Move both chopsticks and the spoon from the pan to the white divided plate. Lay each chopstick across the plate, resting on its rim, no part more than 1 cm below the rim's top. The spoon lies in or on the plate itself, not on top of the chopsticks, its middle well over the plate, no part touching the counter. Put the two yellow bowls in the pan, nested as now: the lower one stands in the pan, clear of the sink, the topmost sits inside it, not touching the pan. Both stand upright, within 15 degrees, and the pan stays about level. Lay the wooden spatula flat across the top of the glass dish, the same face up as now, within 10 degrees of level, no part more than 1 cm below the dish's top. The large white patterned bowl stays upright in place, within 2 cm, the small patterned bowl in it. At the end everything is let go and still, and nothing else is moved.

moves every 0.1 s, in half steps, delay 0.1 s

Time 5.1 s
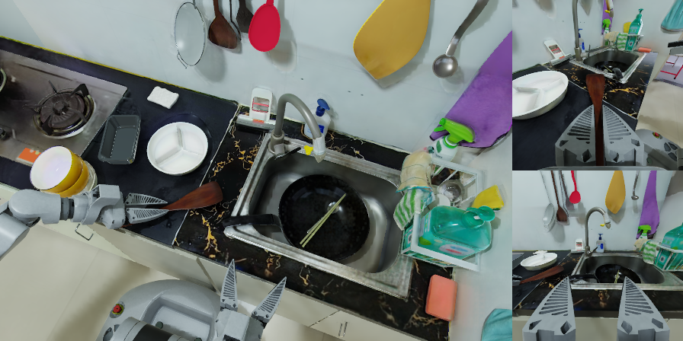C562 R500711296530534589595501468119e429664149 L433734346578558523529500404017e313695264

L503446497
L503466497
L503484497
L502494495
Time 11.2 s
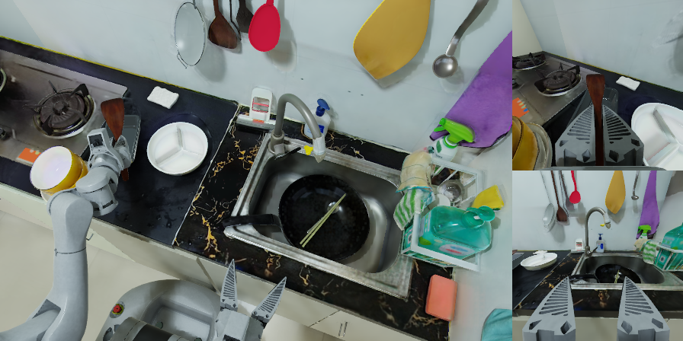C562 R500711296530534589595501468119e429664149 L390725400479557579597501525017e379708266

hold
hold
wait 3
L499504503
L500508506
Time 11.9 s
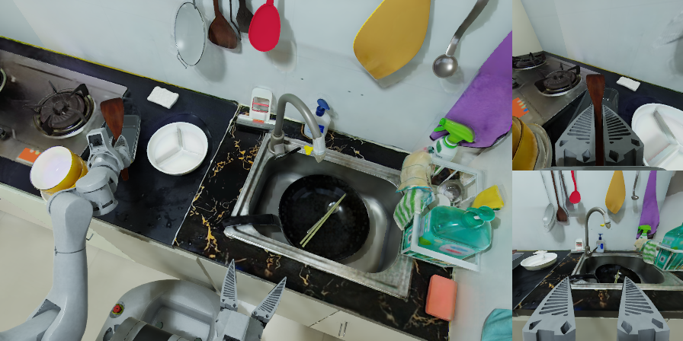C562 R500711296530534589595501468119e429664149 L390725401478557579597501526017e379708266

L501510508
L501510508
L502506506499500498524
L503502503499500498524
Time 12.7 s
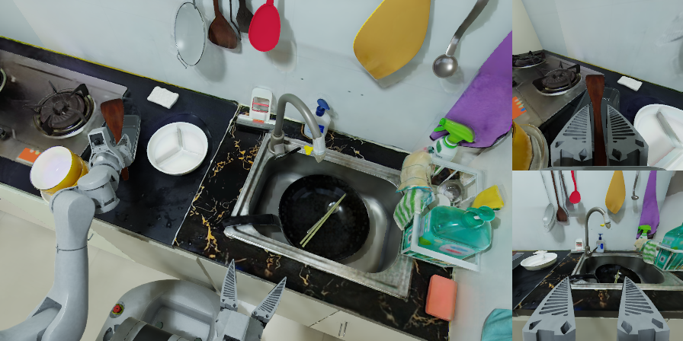C562 R500711296530534589595501468119e429664149 L390727402478558579596500526039e379708267

hold
L500476500504500501500
L500456500507502502500
L493428505517508505500
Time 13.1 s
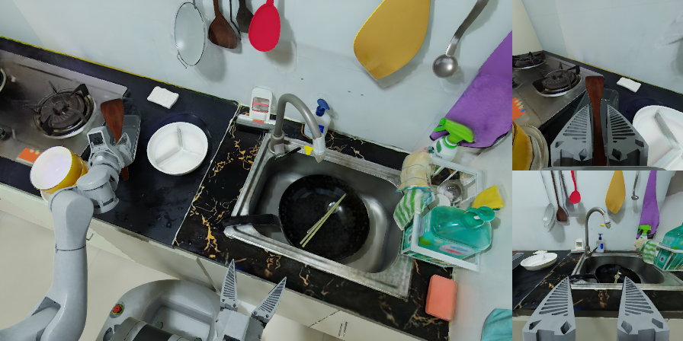C562 R500711296530534589595501468119e429664149 L390724402479556580597499526039e377708267

L486408507524516506500
L476404511526520508500
L475406513527524505500
L465428515520522503500
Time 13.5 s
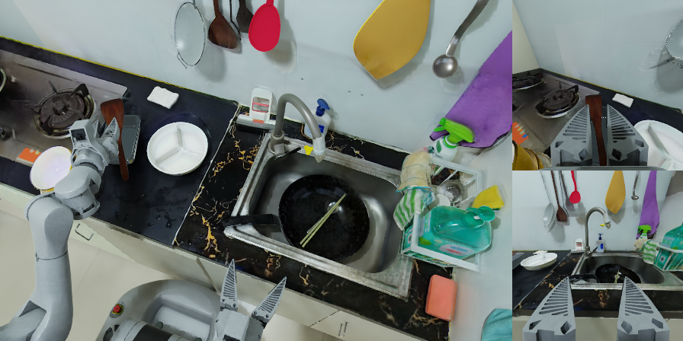C562 R500711296530534589595501468119e429664149 L387706405487541590599499515039e366710267

L455448516515518505500
L450470520506518504500
L442482523501518504500
L446484522501516502500
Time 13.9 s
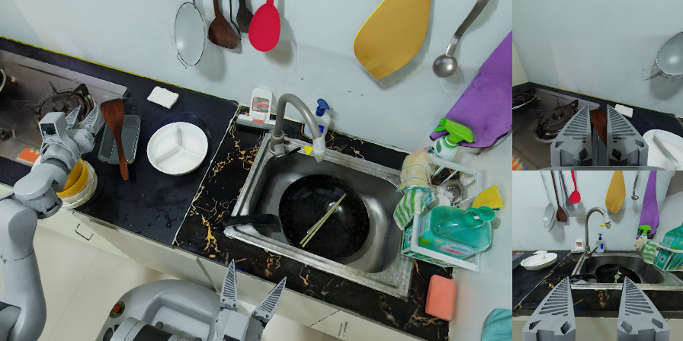C562 R500711296530534589595501468119e429664149 L377697409498533594600500502039e349710268

L449490523501516502500
L445496524498516501500e412472509
L445500524496514501500e414468508
L441498526497514503500
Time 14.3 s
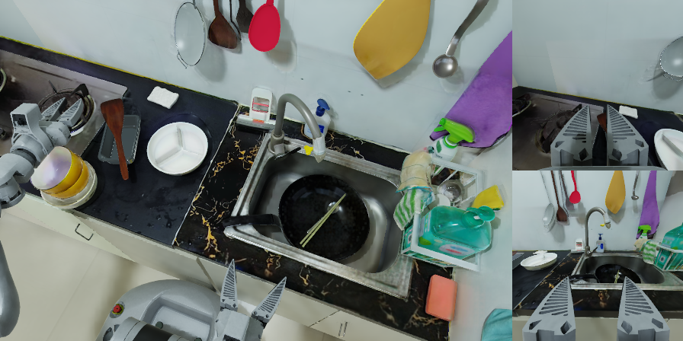C562 R500711296530534589595501468119e429664149 L365695414508534594600499491039e334706269

L441498526499516503500
L443498525499514503500
L446500522496514501500
L450500520496514501500
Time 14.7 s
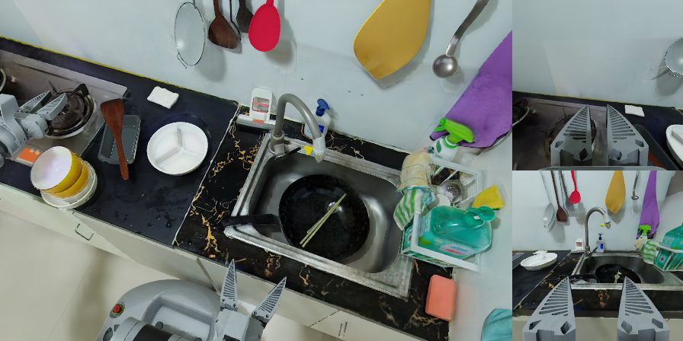C562 R500711296530534589595501468119e429664149 L353694419517535592598500482039e319699270

L454498519498512501500
L465500515498510501500
L480500509e465468498
L486498507e470472498
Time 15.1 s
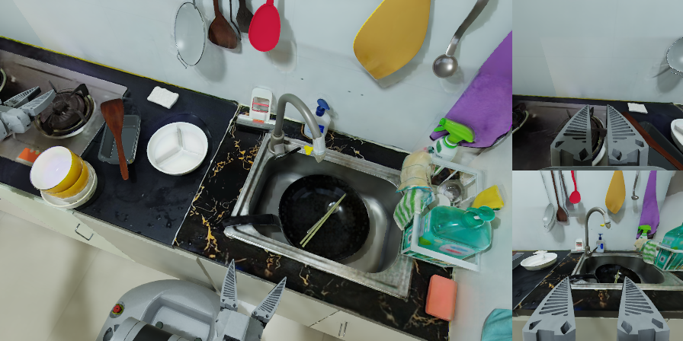C562 R500711296530534589595501468119e429664149 L344695423524537590597500474039e310691271

L479498508500504500500
L479498508
L487498505498504501500
L491496505
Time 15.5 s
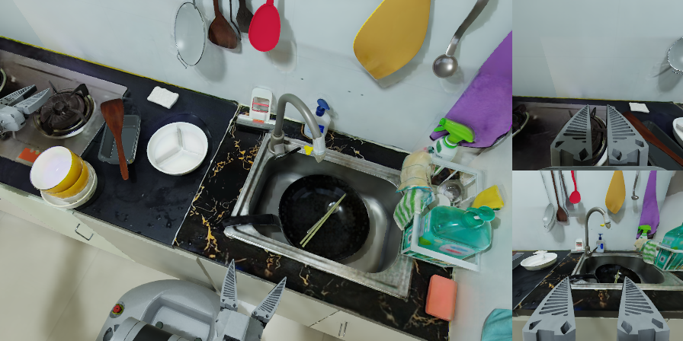C562 R500711296530534589595501468119e429664149 L341695424526537589596500472039e306687270

L493496505
L495494504499504498500
L493494505
L491494505
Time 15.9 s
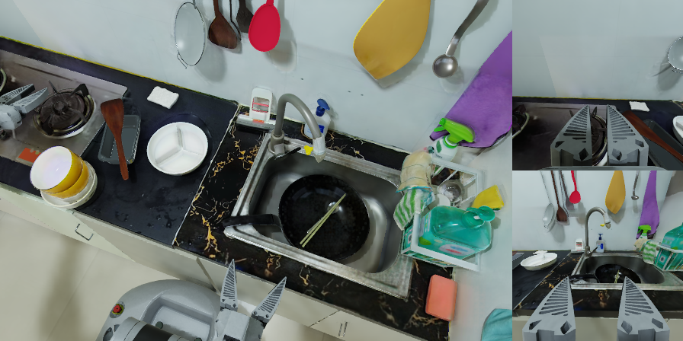C562 R500711296530534589595501468119e429664149 L338695425527538588596500470039e304685271

L496496501
L500496500
hold
hold
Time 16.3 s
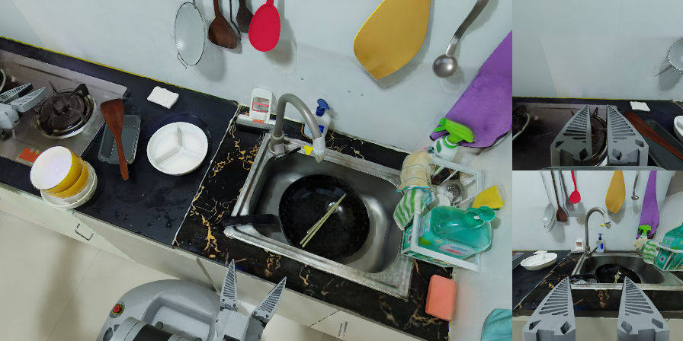C562 R500711296530534589595501468119e429664149 L337695426528538588595500470039e303684271

hold
hold
hold
hold
hold
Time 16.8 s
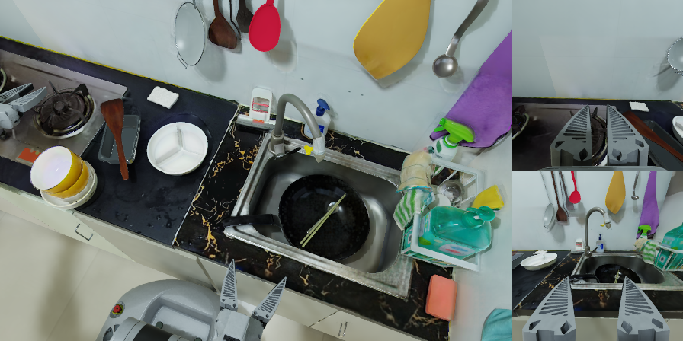C562 R500711296530534589595501468119e429666150 L338694426528538588595500470039e303684271

R519514518496504501492
R539526537492508503492
R544518546494508502500
R548514549497508503492
R550518550495510504492
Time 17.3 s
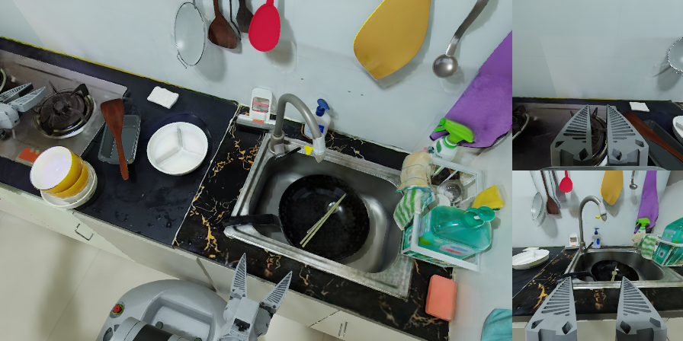C562 R507717302533539586593502463108e432678158 L338694426528538588595500470039e303684271

R547520547494510502500
R548518549494508502492
R550522550493508505492
R549520546494508502500
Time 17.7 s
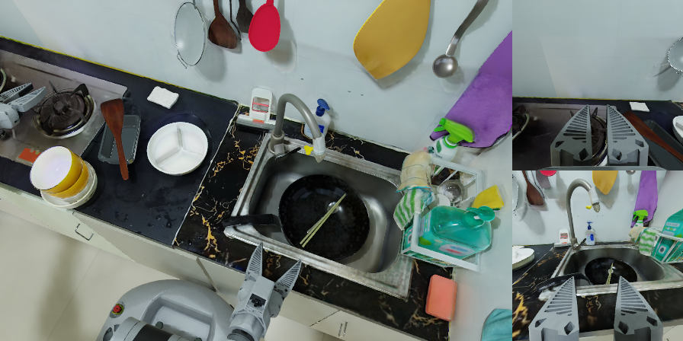C562 R516723310537545581590502457095e438695173 L338694426528538588595500470039e303684271

R548518549494508502492
R550524550492510503492
R549518546494510502500
R547518547495510504492
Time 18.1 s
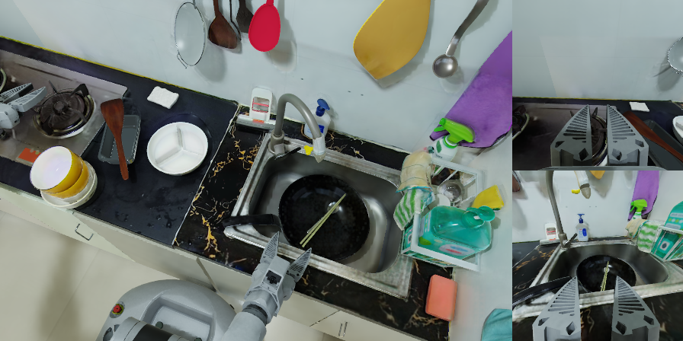C562 R525729319541550576588501452084e444705190 L338694426528538588595500470039e303684271

R549524548493510505491
R548522544492508503500
R548522544492508503493
R551528545491510505492
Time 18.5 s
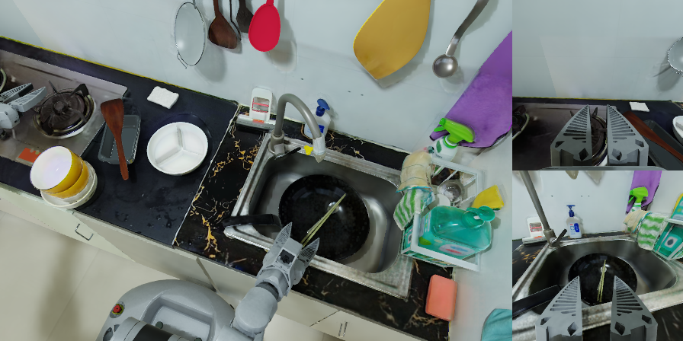C562 R533735327544556571585501447073e450710207 L338694426528538588595500470039e303684271

R547526542493510505500
R543528542491510505493
R545538541488510507493
R540534539488508509500e538492580
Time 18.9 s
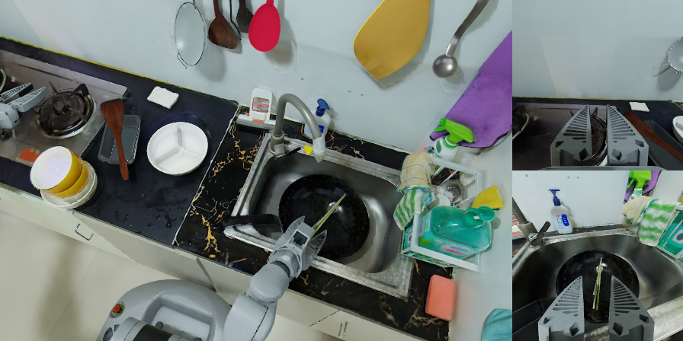C562 R542742335546563563581500441061e455710223 L338694426528538588595500470039e303684271

R534540535487508511496e538486580
R531550533483508512495
R525546533485506512500
R522538526487506511500
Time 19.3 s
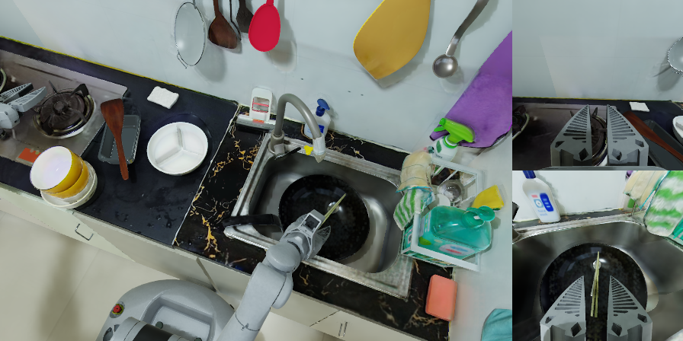C562 R547753342543572554578500437055e462708238 L338694426528538588595500470039e303684271

R524534513486506509500
R526526508488504507500
R516516509493502505500
R515512507494502502500
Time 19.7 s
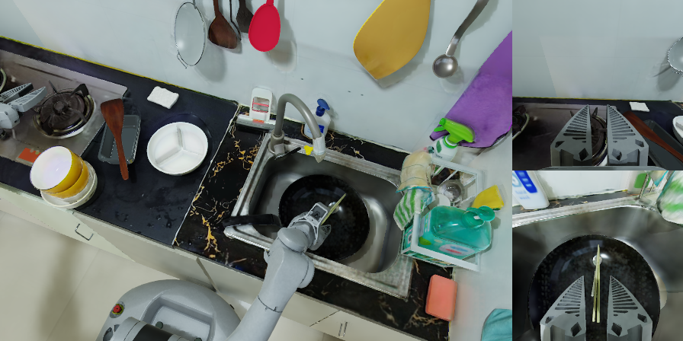C562 R550760345540579546576500435055e473706244 L338694426528538588595500470039e303684271

R509514507495502504500
R509512507495502504500
R506508506
R506506506497502503500
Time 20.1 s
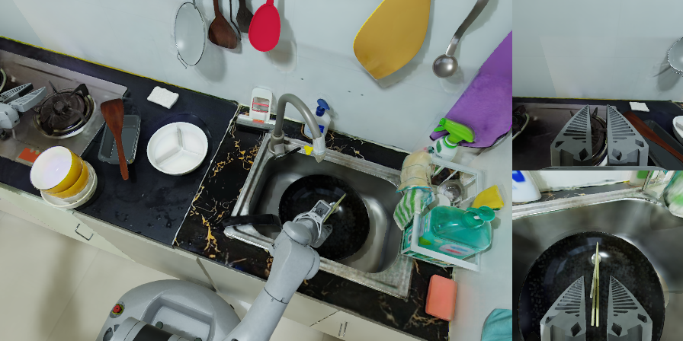C562 R551763346538582543575500434055e476704248 L338694426528538588595500470039e303684271

R506508506
R506506506497502503500e525494504
R506506506e524494502
R511502502
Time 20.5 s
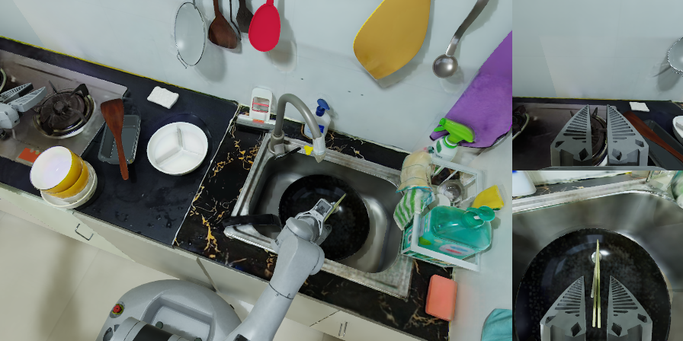C562 R551766346536584541574500433055e478703249 L338694426528538588595500470039e303684271

R503498503
R501498504
R501498504
R501498504
R501496504
hold
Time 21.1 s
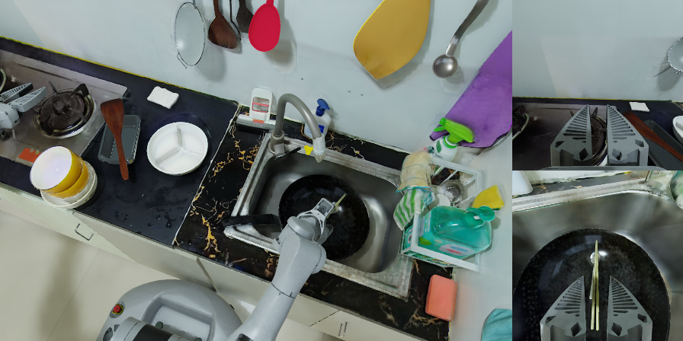C562 R552766346537584540574500433055e479702250 L338694426528538588595500470039e303684271

hold
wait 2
R501516502
R502530506500502500500
R506542504498504501495
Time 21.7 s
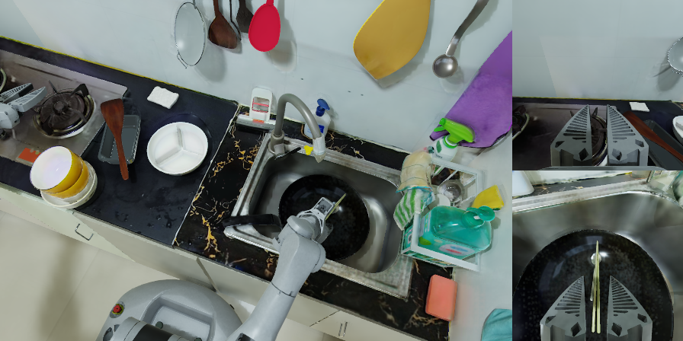C562 R552767348537584541574500433055e480702249 L338694426528538588595500470039e303684271

R506548506498502501495
R510538511500500500490e523498492
R514528510500502500490e525498493
R516516503500502500490
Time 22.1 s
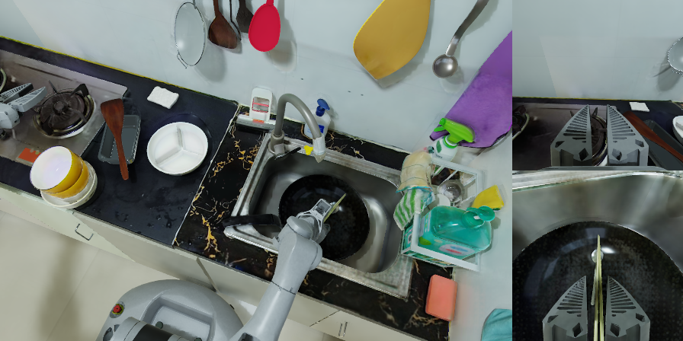C562 R553775350537584540574500432042e482702249 L338694426528538588595500470039e303684271

R510508503500502500490
R503504503500500500490
R499502503500500500490
R500500500500500500490
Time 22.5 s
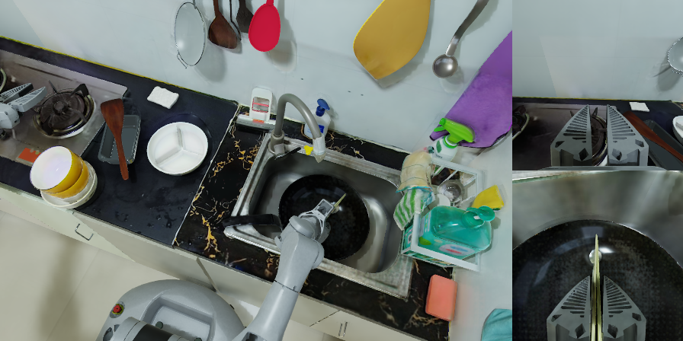C562 R555777350537584539573500432025e484702249 L338694426528538588595500470039e303684271

R500500500500500500490
R500500500500500500491
R500500500500500500494
hold
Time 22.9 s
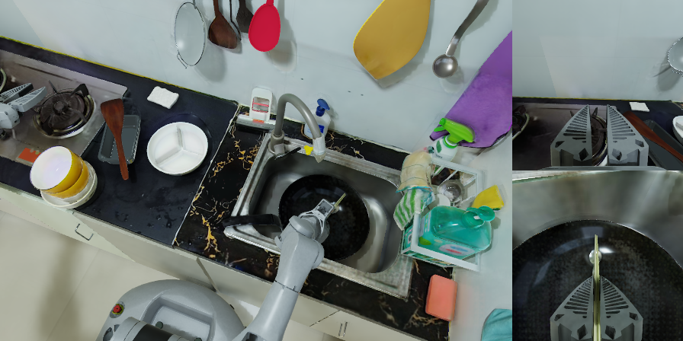C562 R555777350537584540573500432012e484702249 L338694426528538588595500470039e303684271

hold
hold
R499482498502498499505
R499462496503496497500
R498454490503496497500
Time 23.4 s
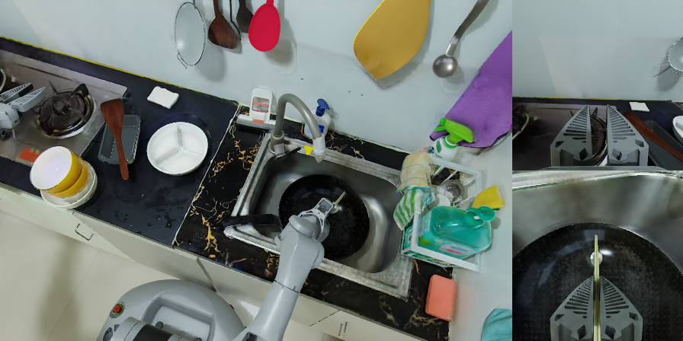C562 R555774351538583541574500433012e484702248 L338694426528538588595500470039e303684271

R496454484504496499500
R495454485504496499500e513506476
R495458487501494497500e515506477
R503480486
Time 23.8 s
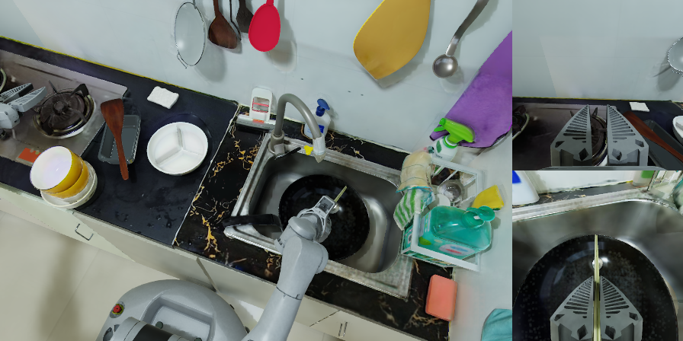C562 R554764350538581545576501435012e485703245 L338694426528538588595500470039e303684271

R499498492
R499506492
R498504494
R498504494
R498504494
R498504494
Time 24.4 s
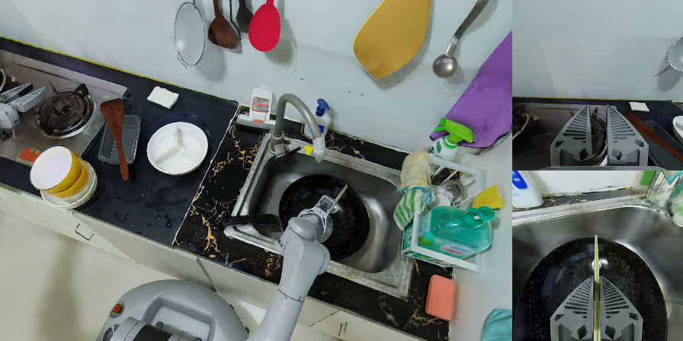C562 R554762349538581545577499436012e486703244 L338694426528538588595500470039e303684271

R501502496
hold
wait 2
R494476500504488499500
R489450500508476497500
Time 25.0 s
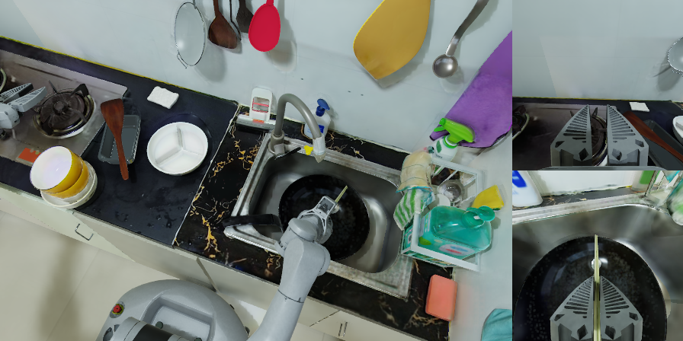C562 R553761349537581546578500437012e487703243 L338694426528538588595500470039e303684271

R494436494509470495500
R493432492509468495500e585482431
R492432490506466494500e596470425
R498432490507466491500
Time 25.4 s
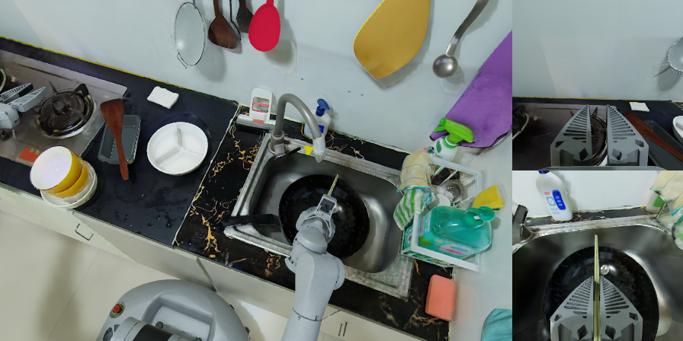C562 R549748349526577558590503456012e499701232 L338694426528538588595500470039e303684271

R489434493508466493500
R481438494506466494500
R473440497506466494500e580430439
R470442498504466494500e576422445
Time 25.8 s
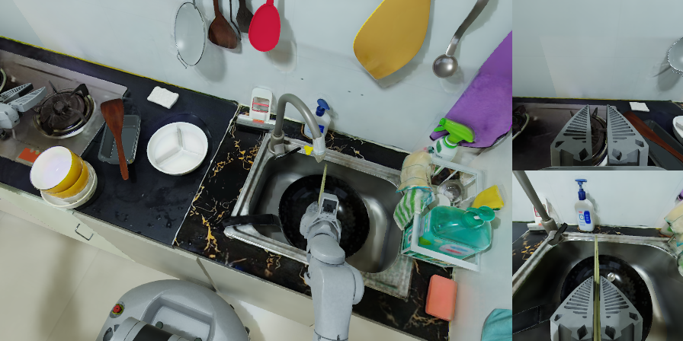C562 R544735349512572568598502480012e514692220 L338694426528538588595500470039e303684271

R459456498502468495500
R452460503503468497500
R440472505501468497500
R438474505499472496500
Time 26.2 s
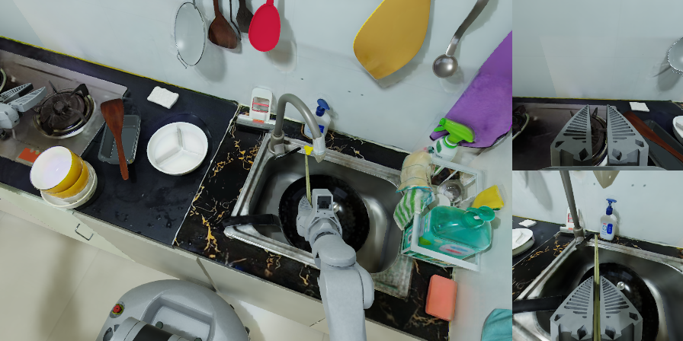C562 R534726349497571571600501503012e525680213 L338694426528538588595500470039e303684271

R440468511501474497500e524462508
R440470516501476497500e522466513
R438474516501476497500
R434470518501476497500
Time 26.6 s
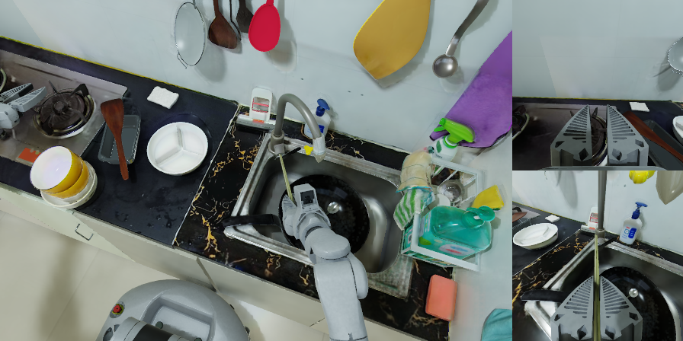C562 R520723349484572568598501522012e529674215 L338694426528538588595500470039e303684271

R438472523501480497500
R436474523501482497500
R435476526501482497500
R433480527499482498500
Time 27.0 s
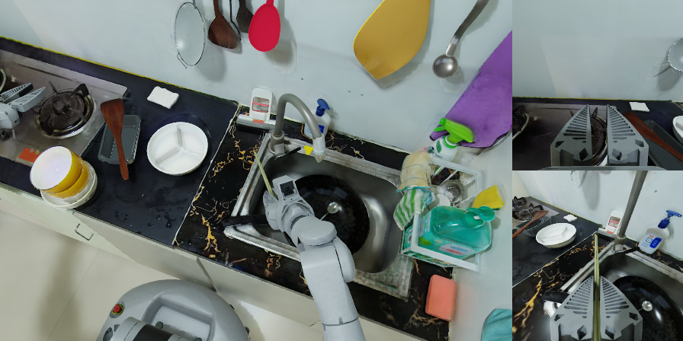C562 R507721352475573564593500536012e530673221 L338694426528538588595500470039e303684271

R433480531499484498500
R435480532501486497500
R433484533502488499500
R431488534499490498500e489498557
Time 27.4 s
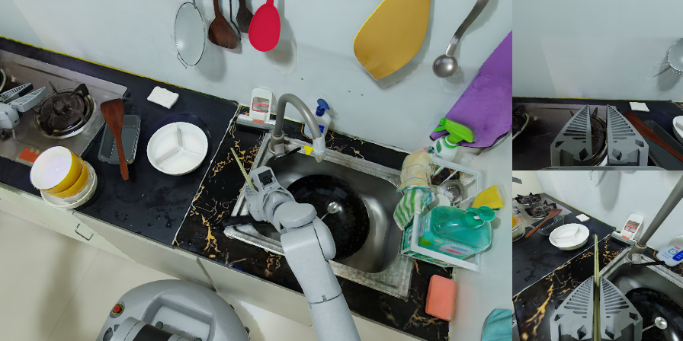C562 R493720356470574560589500545012e528674231 L338694426528538588595500470039e303684271

R433492533499492498500e490492559
R440484539501494497500
R437490538499494498500
R434494535497492499500
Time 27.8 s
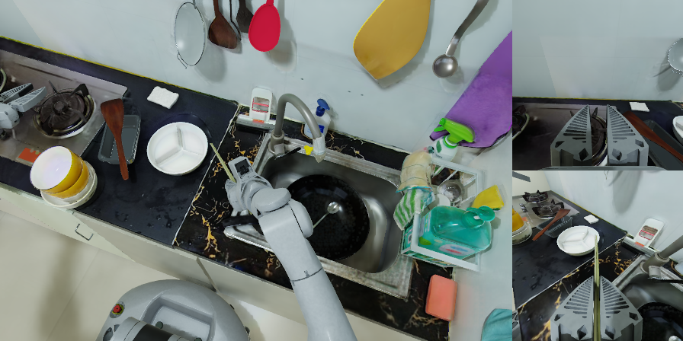C562 R479720362467576557586500550012e525675242 L338694426528538588595500470039e303684271

R437494538499492496500e480486561
R438494540499494496500e480480561
R441486543499496498500
R439490543499496498500
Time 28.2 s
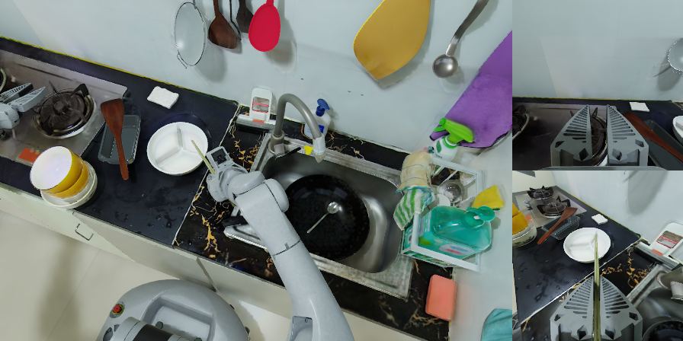C562 R466721368466578553584500554012e519674254 L338694426528538588595500470039e303684271

R433498539497494497500
R436498540496496495500e464472564
R439496543496498495500e462466565
R443488553498498494500
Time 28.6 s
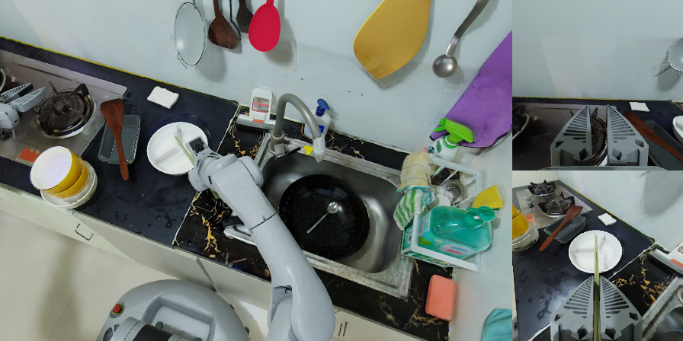C562 R453723374466581548582501557012e511672266 L338694426528538588595500470039e303684271

R439492548497498497500
R440498545496498495500
R442500547495500493500e445454558
R442498547494500494500e446446556
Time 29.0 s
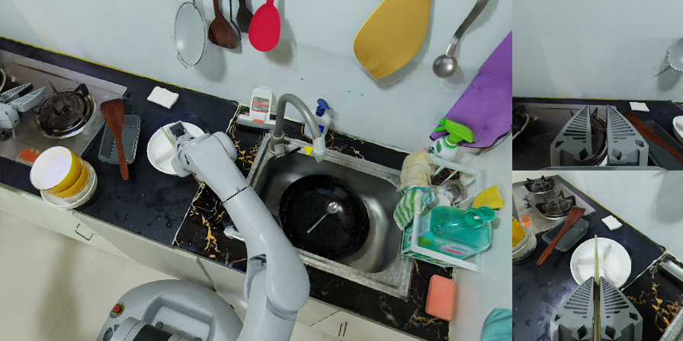C562 R441724382468584545582501557012e501667277 L338694426528538588595500470039e303684271

R470484541
R473492531
R474510527499500496500
R471510525e472466523
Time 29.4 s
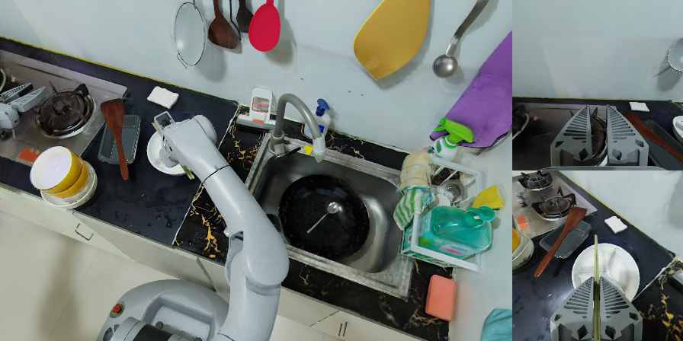C562 R434725388470585542582501557012e493661284 L338694426528538588595500470039e303684271

R478502523e485464518
R496496525
R500504517
R499512509
